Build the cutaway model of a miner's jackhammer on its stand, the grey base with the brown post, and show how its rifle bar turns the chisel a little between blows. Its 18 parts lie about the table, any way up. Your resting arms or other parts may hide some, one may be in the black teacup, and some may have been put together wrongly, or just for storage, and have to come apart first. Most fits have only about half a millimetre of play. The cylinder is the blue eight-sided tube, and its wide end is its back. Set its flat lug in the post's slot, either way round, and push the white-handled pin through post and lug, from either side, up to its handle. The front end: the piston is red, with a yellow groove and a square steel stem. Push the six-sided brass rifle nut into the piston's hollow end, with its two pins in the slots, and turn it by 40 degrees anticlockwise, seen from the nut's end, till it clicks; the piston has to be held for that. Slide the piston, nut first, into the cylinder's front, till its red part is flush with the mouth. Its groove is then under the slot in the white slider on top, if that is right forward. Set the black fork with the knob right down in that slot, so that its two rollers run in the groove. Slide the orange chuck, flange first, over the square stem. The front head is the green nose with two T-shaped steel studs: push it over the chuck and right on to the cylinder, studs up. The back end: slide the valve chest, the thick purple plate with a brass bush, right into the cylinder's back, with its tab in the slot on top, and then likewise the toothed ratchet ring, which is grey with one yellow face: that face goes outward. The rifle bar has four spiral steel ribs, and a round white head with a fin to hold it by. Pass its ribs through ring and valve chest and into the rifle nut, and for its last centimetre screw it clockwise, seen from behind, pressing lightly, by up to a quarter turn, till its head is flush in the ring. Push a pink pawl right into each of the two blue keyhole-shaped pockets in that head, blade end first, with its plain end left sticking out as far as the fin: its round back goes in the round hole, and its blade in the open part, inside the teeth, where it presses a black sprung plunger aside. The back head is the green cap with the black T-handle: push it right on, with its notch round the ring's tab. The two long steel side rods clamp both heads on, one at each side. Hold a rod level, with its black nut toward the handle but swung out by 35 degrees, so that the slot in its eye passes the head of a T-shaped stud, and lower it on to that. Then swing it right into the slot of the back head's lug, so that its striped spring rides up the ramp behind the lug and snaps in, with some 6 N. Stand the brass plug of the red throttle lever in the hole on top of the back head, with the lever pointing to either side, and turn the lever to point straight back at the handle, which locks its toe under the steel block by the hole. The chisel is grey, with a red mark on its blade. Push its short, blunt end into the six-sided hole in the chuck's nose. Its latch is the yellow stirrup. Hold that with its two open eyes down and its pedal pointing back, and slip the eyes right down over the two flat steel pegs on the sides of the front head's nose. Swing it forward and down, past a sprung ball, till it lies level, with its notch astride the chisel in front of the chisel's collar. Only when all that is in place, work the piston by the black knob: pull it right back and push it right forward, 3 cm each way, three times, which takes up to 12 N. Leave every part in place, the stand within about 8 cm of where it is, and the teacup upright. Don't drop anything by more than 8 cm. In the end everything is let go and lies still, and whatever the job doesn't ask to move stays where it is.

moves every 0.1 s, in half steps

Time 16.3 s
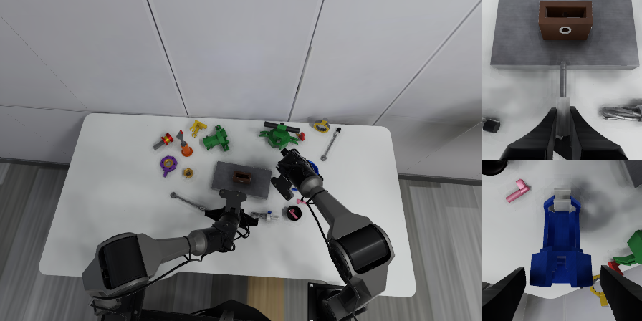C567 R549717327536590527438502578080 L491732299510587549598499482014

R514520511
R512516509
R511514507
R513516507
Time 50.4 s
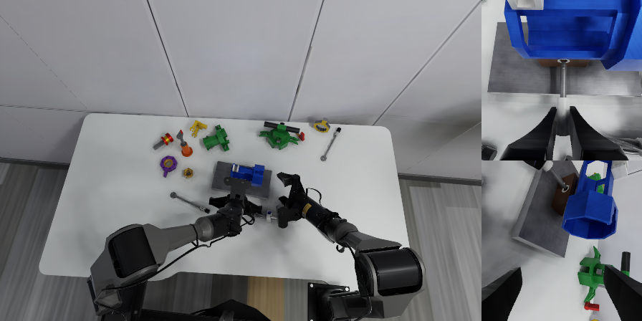C567 R528722316452558566488421561088 L493732308507587549599501484014

L502500511
L502500511
L501500513
L503498515
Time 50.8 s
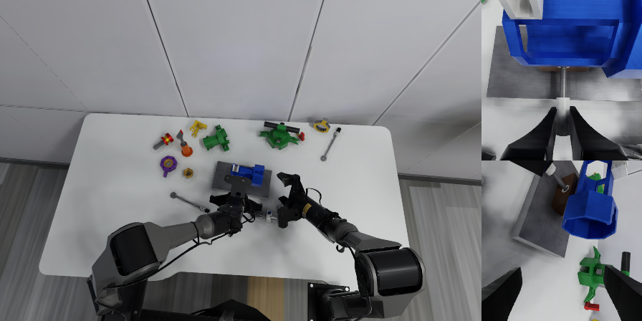C567 R528722316452558566488421561088 L493732310507587549599501484014

L503498513
L503498513
L502498517
L503498513
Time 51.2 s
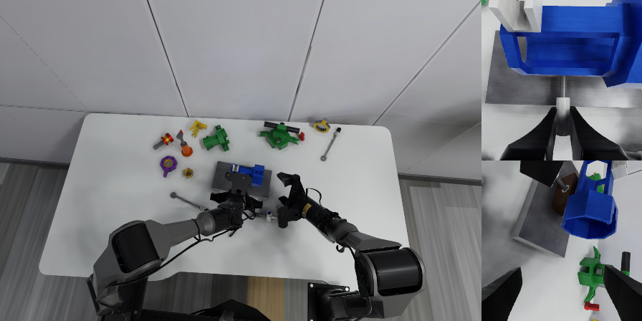C567 R528722316452558566488421561088 L494732312507587548599501484014

L503498513
L503498515
L503498513
L503498515
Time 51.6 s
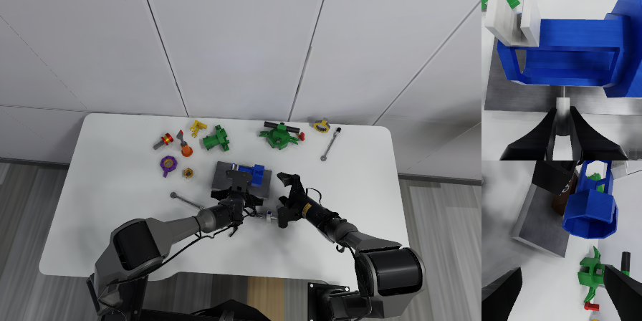C567 R528722316452558566488421561088 L494732314507587548599501484014

L503498515
L504498511
L503498513
L503498515
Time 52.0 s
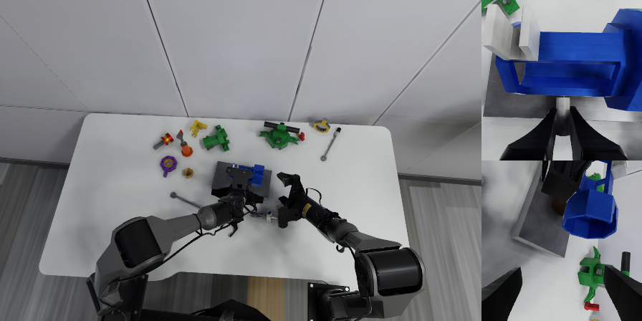C567 R528722316452558566488421561088 L494732316507587548599501484014

L503498513
L503498513
L504498517
L505498515
